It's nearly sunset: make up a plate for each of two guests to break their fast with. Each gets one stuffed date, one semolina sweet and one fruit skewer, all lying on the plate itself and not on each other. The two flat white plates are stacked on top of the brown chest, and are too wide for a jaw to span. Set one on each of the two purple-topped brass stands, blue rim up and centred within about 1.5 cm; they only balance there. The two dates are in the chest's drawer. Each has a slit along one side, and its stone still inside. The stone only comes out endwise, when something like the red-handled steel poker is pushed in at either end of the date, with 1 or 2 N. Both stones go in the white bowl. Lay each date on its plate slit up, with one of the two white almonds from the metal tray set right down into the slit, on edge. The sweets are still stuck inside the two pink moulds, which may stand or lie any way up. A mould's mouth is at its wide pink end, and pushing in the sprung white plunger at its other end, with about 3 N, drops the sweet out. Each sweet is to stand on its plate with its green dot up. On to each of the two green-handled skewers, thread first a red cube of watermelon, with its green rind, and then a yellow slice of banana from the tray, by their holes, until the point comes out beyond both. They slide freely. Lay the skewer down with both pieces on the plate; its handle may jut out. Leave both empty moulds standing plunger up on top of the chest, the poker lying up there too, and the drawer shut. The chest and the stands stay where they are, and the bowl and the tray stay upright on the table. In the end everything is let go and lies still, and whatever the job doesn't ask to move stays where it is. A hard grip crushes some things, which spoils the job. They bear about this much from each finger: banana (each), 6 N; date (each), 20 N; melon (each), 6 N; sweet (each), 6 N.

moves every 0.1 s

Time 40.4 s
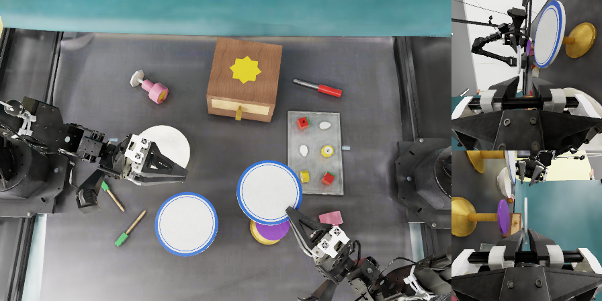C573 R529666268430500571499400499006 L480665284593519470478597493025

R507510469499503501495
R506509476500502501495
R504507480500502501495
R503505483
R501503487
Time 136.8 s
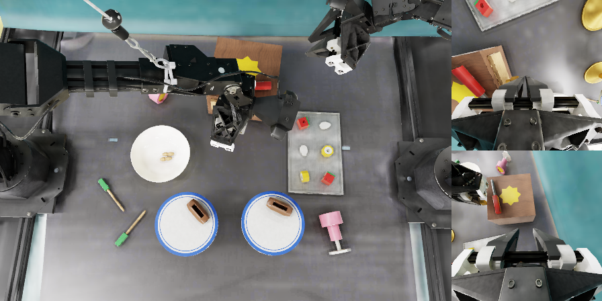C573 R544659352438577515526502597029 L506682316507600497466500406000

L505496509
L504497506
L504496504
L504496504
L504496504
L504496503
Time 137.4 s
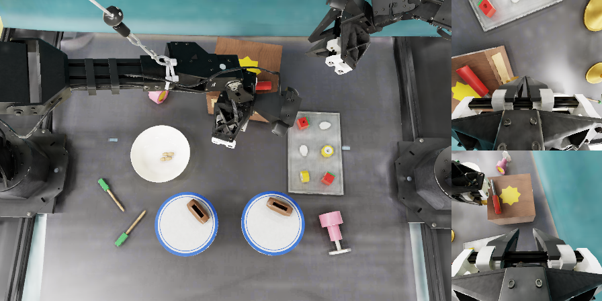C573 R544659352438577515526502597029 L506682317508600497466500406000

L503497503
L501499503
L501499503
L501499503
L500499503
L500500503
L500500502
L500500503
L500500502
L500500502
L499501502
L500500502
L498491497
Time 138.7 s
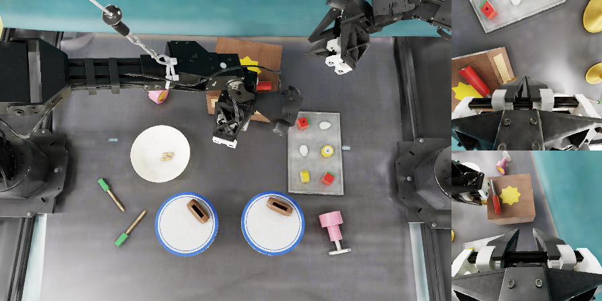C573 R544659352438577515526502597029 L507682317508600497466500406000

L497482491
L490467502499502499500
L485454513498503496500
L480459521497505494540
L478470523497505494540
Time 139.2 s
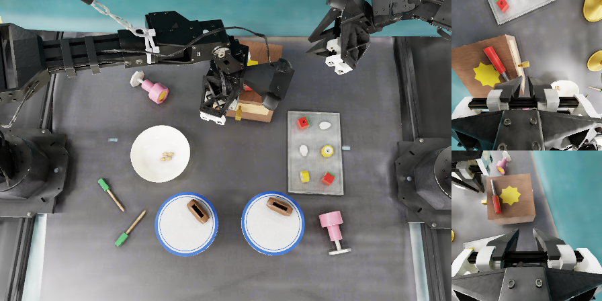C573 R544659352438577515526502597029 L501670327511599496463500407021

L477482517497505496529
L476491513497506497509
L474497511496506496500
L474500512496506496500
L471503510496506496500
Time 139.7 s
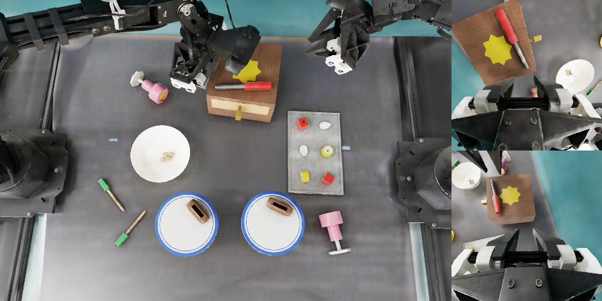C573 R544659352438577515526502597029 L490669340516598493457500410039

L469505508496506496500
L470506505496506496500
L469508503496505496500
L468511501495506496500
L469511500495506496500
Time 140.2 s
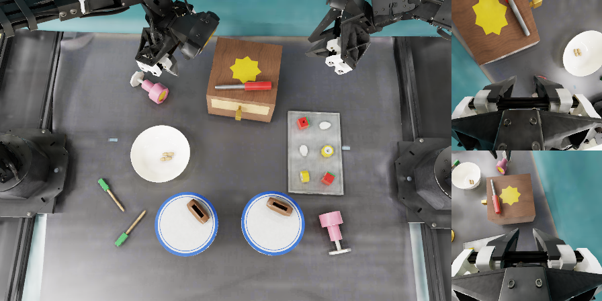C573 R544659352438577515526502597029 L475672349521597488449500414039

L467512497495505496500
L466513495496505496500
L467514493496506496500
L471514489495505496500
L475513487495504497500
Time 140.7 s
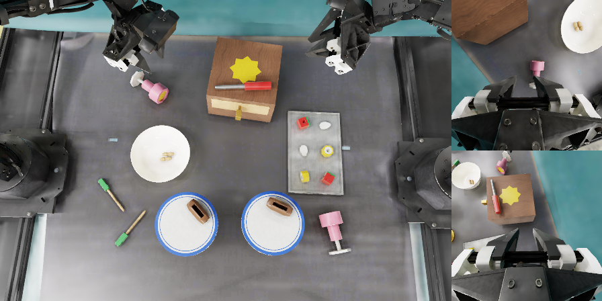C573 R544659352438577515526502597029 L460678353525595484444501417039

L480512485496504498500
L485510484496504498500
L489509484496503498500
L492507485496503498500
L498508485496502499500
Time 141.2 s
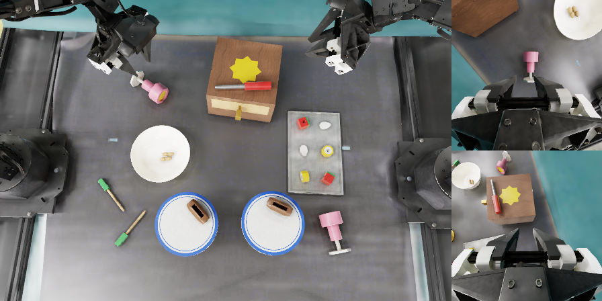C573 R544659352438577515526502597029 L452681353527595482441502419039

L501509483496502500500
L504511482497502500500
L505512482497502500500
L505513482496502500500
L505511482496502500500
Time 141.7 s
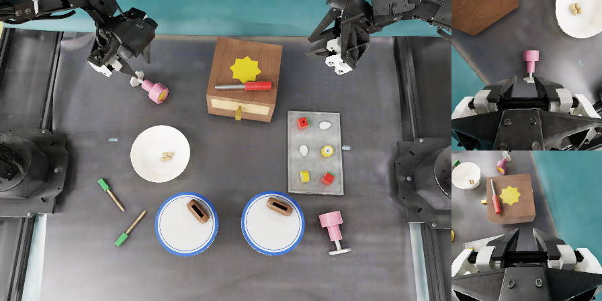C573 R544659352438577515526502597029 L452683353528594483442503419039

L505511482495502501500
L505508482495503501500
L504507482495503501500
L505506483496502500500
L505506483496502500500
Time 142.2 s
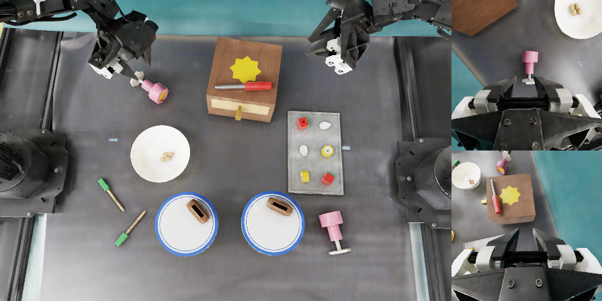C573 R544659352438577515526502597029 L452684352528594482441502419039

L504505486497502500500
L502503491
L501502496
L500501497
hold
